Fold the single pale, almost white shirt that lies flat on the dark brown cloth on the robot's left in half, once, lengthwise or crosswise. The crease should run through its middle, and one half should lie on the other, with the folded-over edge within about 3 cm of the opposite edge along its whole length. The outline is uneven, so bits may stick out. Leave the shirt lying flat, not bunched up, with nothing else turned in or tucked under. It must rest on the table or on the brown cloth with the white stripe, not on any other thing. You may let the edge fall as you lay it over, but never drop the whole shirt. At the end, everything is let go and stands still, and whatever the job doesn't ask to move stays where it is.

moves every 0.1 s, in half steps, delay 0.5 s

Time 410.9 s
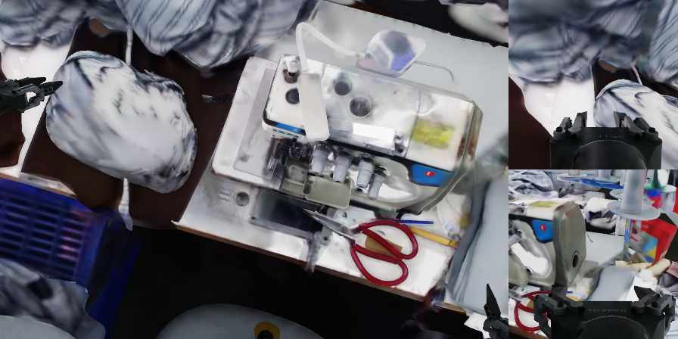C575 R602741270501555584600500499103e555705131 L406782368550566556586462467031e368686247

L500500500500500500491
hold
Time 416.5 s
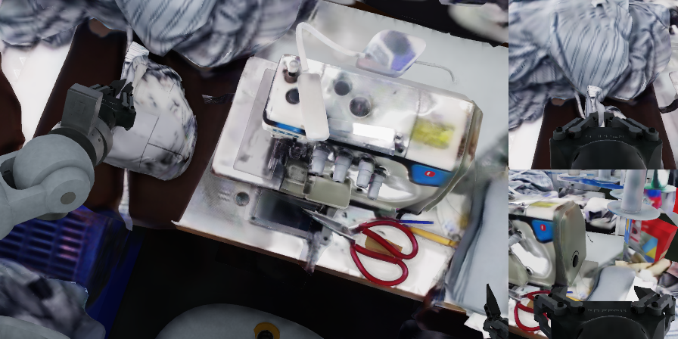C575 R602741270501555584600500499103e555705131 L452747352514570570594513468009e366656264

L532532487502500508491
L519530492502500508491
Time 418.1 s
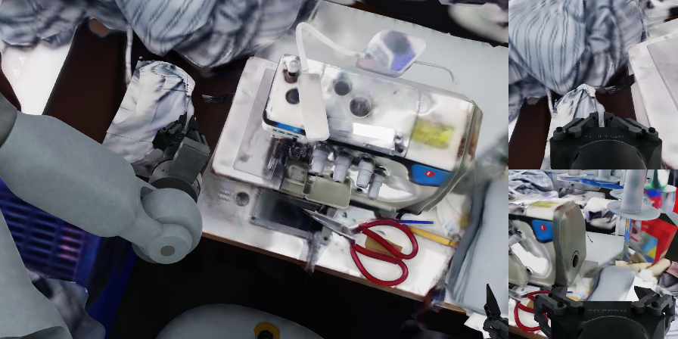C575 R602741270501555584600500499103e555705131 L474765344502566575589532469009e413651316

L496504499
L496504499
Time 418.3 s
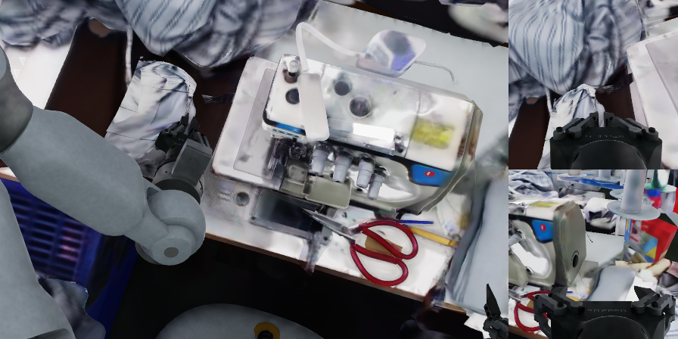C575 R602741270501555584600500499103e555705131 L474765344502566575589533469009e416650317

L496504499
L496504499
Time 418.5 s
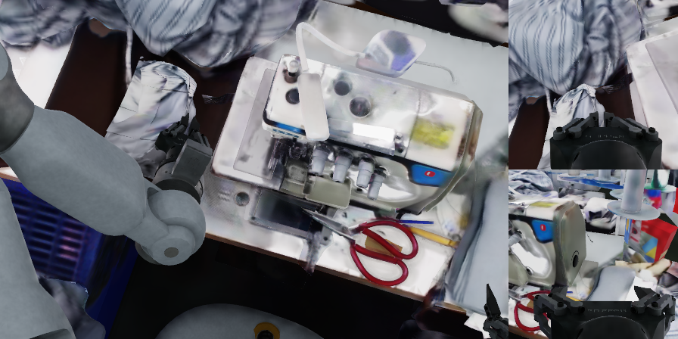C575 R602741270501555584600500499103e555705131 L474765344502566575589533469009e416649317

L496504499498500502516
L496504499498500502516
L494504499498498502512
L496502501
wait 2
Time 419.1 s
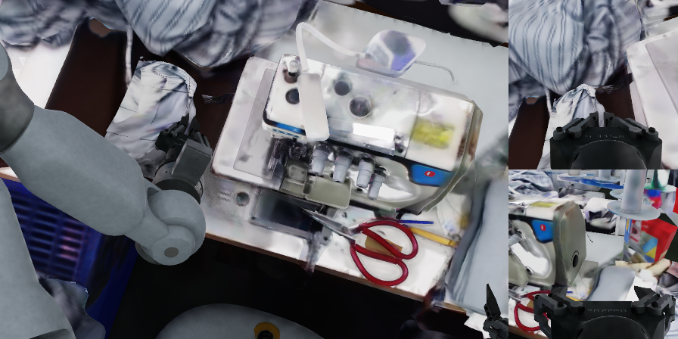C575 R602741270501555584600500499103e555705131 L475765344502566575589533468010e416649317

hold
L499486494499500494500
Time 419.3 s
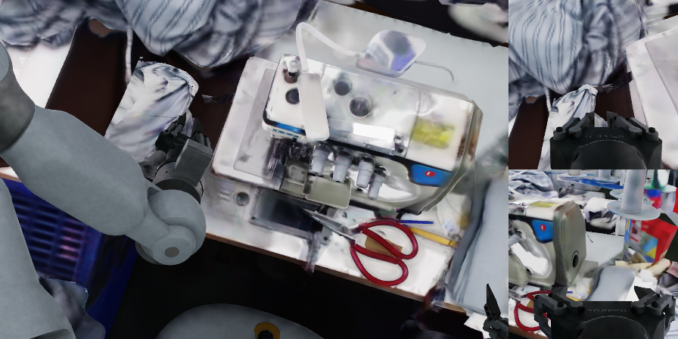C575 R602741270501555584600500499103e555705131 L474766344501567574589533469022e416649317

L497474486495500487500
L482456473491500477512
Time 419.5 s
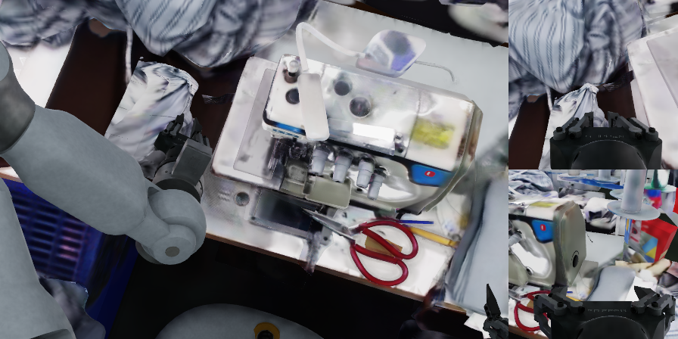C575 R602741270501555584600500499103e555705131 L474766344501567574589534469022e416649317

L468444464490502473512e367448412
L450444458488500474520e342460372
L446450456488500474514
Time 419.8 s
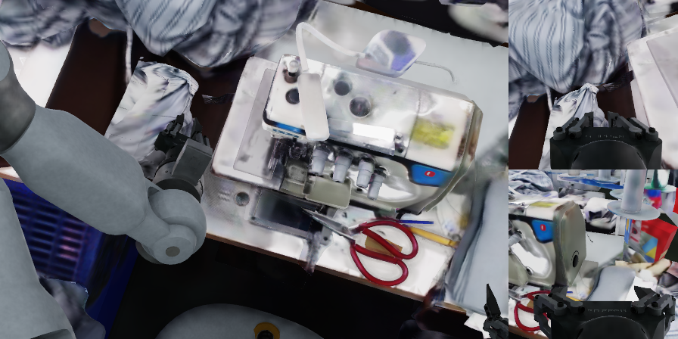C575 R602741270501555584600500499103e555705131 L474765344502567574589533469022e414648316

L456466468492498481522
L475482479496498489516
